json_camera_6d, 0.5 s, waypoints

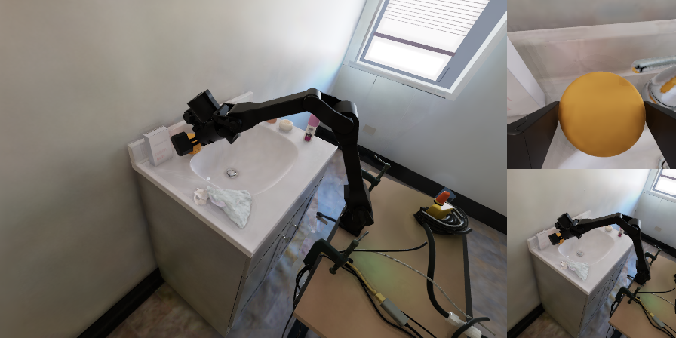R -201 -94 769, -64 8 76, 67 -42 61, 70. Camera 519, 15 -74 -66
{"arm": {"position": [-0.201, -0.094, 0.769], "rotation": [-0.368, -0.906, -0.211, 0.673, -0.416, 0.612], "gripper": 0.070}}

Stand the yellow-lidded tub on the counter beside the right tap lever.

{"arm": {"position": [-0.195, -0.087, 0.751], "rotation": [-0.364, -0.907, -0.213, 0.673, -0.414, 0.613], "gripper": 0.065}}
